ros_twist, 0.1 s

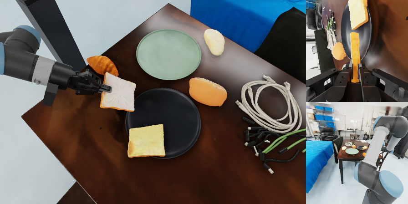R 752 -157 106, 65 55 -52, -40 -33 -86, 7. Camera 1078 -294 652, -30 33 -89, 75 67 0

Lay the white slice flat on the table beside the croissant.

twist: {linear: {x: -0.104, y: 0.001, z: -0.098}, angular: {x: 0.07, y: -0.05, z: 0.00}}
gripper: {position: 0.000}
